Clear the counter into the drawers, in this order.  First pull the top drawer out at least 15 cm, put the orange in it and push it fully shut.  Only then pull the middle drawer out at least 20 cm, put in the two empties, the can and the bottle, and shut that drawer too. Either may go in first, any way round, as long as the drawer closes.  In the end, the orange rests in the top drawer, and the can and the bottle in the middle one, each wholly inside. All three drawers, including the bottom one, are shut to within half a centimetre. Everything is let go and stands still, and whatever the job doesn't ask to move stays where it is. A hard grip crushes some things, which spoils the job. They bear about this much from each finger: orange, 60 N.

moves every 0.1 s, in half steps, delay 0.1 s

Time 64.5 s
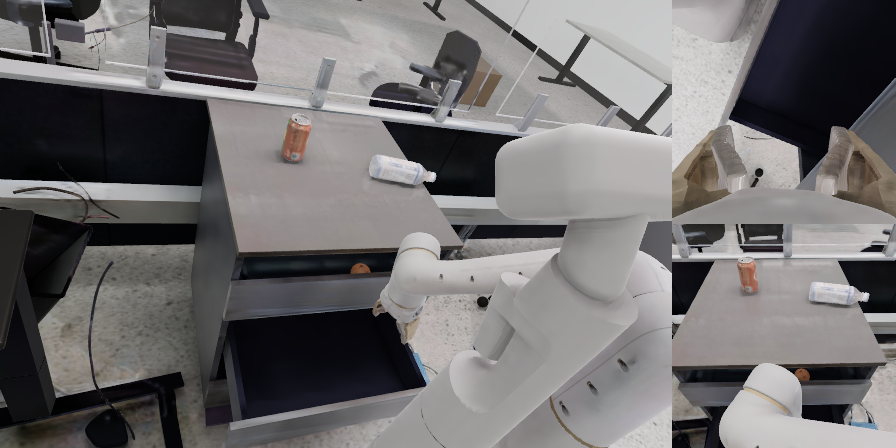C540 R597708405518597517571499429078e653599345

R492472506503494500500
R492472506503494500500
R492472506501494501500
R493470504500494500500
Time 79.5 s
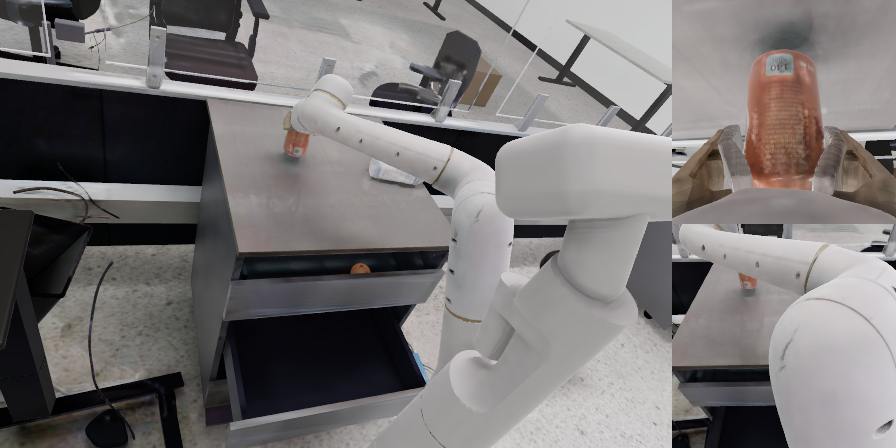C540 R523654514490568573599500513065e606611410

R502468483
R501476487
R498486493
R498494496
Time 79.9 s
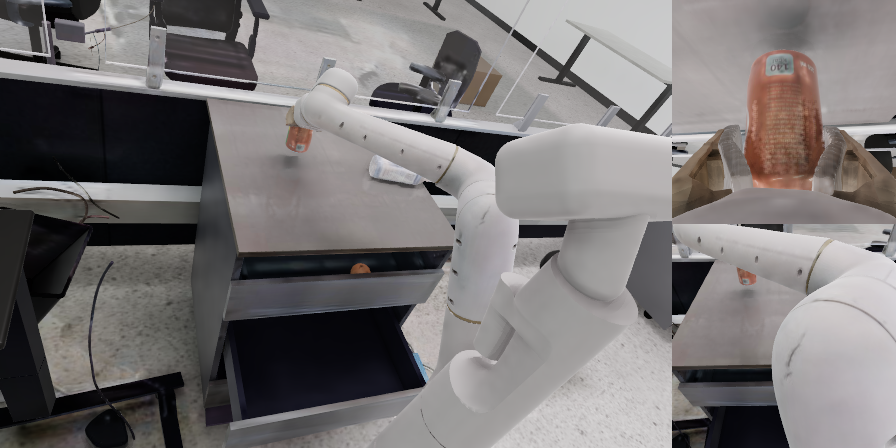C540 R524650513490568573599500513066e607610408

R498496496
R500498497
R500498497
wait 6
R505500489496504502490
R511500477493506504490
R512498473492506506490
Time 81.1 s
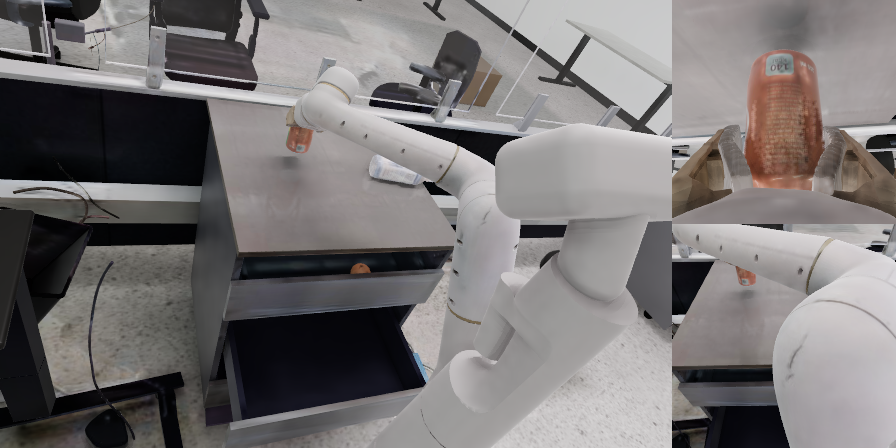C540 R524650510490569571599502511065e608609408

R513498474492506506490
R515496475492506506490
R516498474492508506490
R518498475493508504490
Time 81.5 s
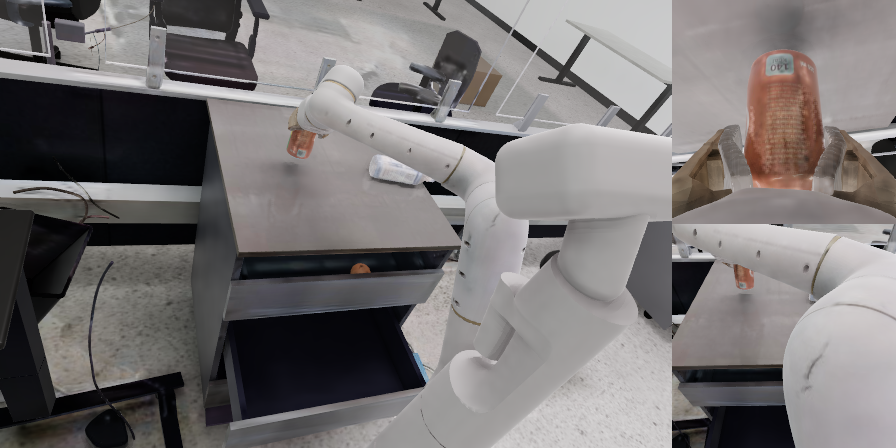C540 R526650504491574567600507506065e611608406

R515498475493506504490
R513496474492506506490
R516496474490508505490
R513498480493506504490
